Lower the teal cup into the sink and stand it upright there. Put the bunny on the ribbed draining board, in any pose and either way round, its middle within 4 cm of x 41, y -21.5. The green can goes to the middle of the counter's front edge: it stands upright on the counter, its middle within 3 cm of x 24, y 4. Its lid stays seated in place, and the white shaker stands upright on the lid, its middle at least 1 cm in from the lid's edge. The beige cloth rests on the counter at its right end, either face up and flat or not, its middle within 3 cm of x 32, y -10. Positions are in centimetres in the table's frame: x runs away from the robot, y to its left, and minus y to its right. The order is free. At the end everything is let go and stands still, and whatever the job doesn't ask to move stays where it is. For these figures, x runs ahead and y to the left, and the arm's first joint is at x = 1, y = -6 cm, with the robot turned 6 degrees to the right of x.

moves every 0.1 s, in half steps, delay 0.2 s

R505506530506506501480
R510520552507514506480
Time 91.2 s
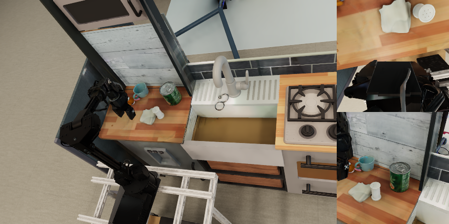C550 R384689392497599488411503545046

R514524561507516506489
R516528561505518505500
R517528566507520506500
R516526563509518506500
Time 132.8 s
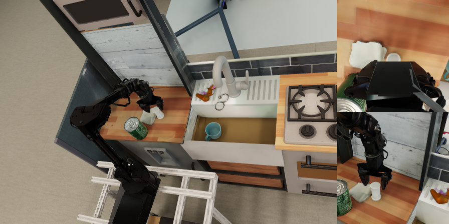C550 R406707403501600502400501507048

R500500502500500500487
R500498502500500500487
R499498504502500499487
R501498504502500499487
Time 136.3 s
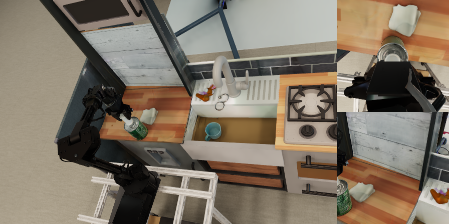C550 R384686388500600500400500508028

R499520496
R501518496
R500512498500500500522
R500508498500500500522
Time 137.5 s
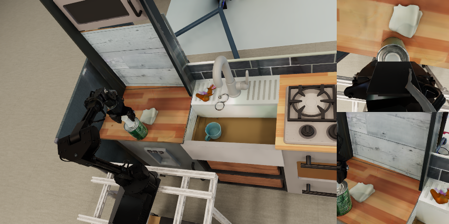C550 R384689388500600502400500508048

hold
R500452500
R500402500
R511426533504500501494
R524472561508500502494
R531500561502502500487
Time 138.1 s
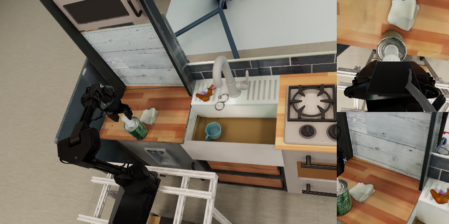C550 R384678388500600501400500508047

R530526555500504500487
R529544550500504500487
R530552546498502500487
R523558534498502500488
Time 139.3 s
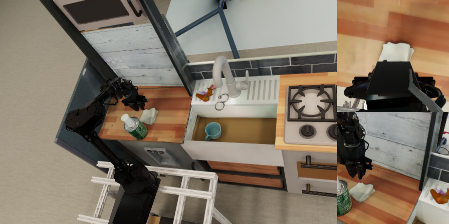C550 R391702406501600503400501507018

R504518499
R502516499
R502516499
R504516499
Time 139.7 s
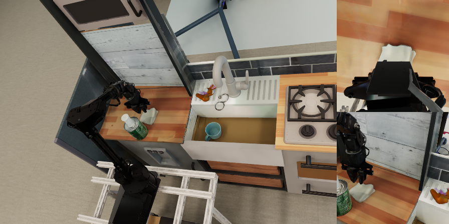C550 R391706406501600503400501507018

R504516499
R504510499
R504504499
hold
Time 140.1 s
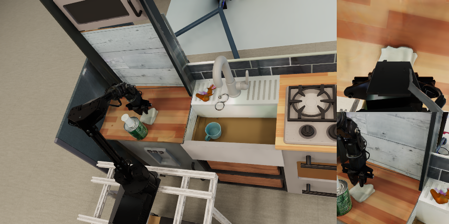C550 R391708406501600502400501507018

R504500501
R504500501
hold
hold
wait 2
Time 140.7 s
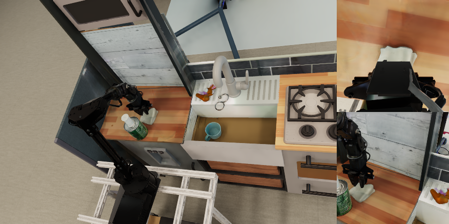C550 R392708406501600502400501507018

hold
R498504500
R495508497
R493512494
R491512496
R491512494
R491512494
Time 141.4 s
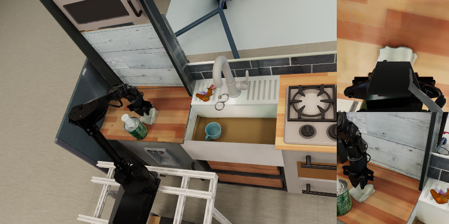C550 R392710405501600503400501507018

R493514496
R494516499
R494512499
R494512499
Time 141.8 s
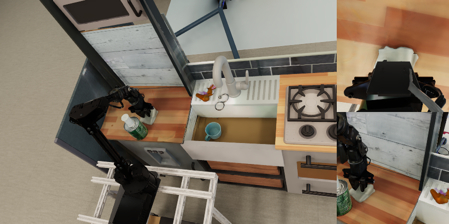C550 R392713405501600503400501507018

R494514499
R494514499
R500500500
R500500500
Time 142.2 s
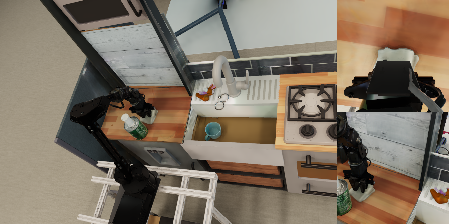C550 R392714405501600504400501507018

R499504498
hold
R498506500
R498508500
R526508494
R556508491
R553506492
R566508489498508500500
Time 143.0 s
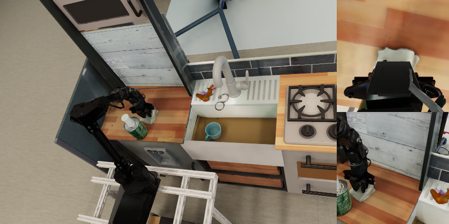C550 R394713406501600504400501503018

R573508487
R561508486498508501500
R563508486498508501500
R563508486
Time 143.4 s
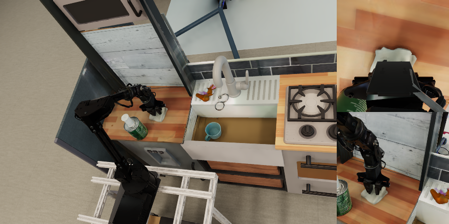C550 R406713405501600505400501506018

R561508486496506501500
R541506491498506500500
R530508493
R529508490
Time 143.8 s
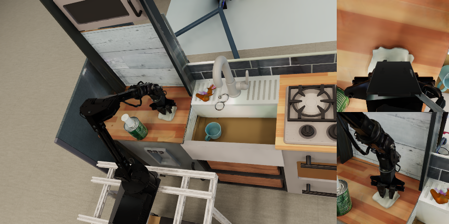C550 R416713404502600505400501507018

R530508493
R528506494
R522508493
R520506494
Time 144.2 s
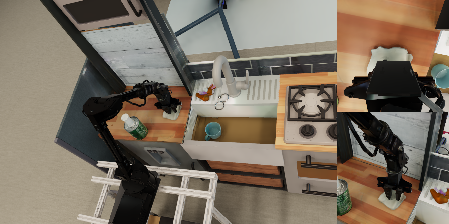C550 R421713403502600506400502506018

R518508494
R518506494
R515506495
R509508496
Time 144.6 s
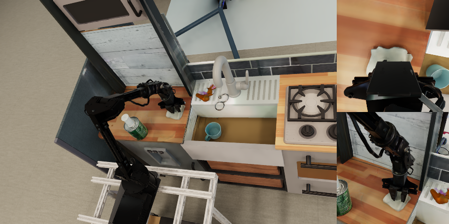C550 R424713403503600506400502506018

R505508495
R503508495
R503506497
R501506496
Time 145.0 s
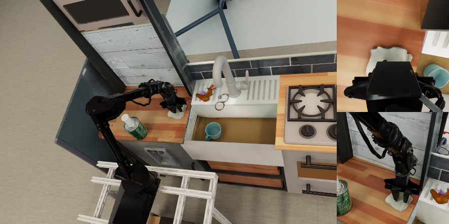C550 R425714403503600506400502507018

R501506496
R501508496
R503506497
R501474496
R501444496
R501428502500502500531
R500424508504500499531
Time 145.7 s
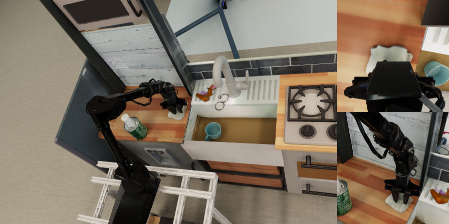C550 R425713399499600498400499508018

R503446513507500496519
R502472509507500498500
R499486506
R499488504
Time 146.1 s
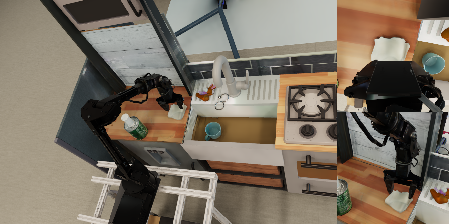C550 R425705400499600499400500508048

R501488504
R499488506
R499490506
R500494502
hold
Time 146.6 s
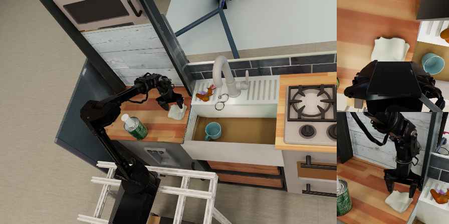C550 R425704400500600500400500508048

hold
hold
hold
hold
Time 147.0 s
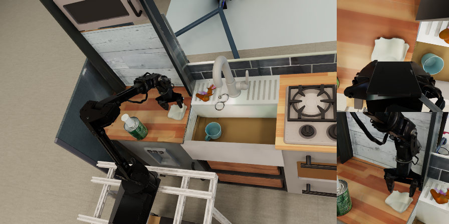C550 R425703400500600500400500508048

hold
hold
hold
hold
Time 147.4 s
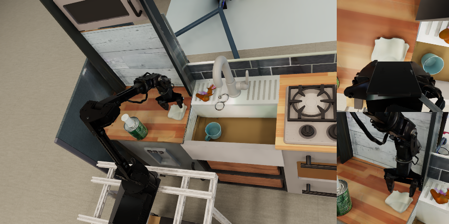C550 R425703400500600500400500508048

hold
hold
hold
hold
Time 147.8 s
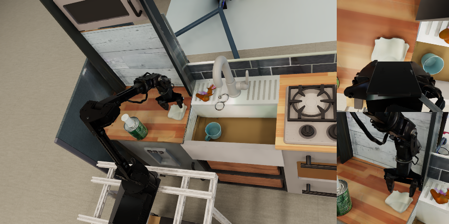C550 R425703400500600500400500508048

done
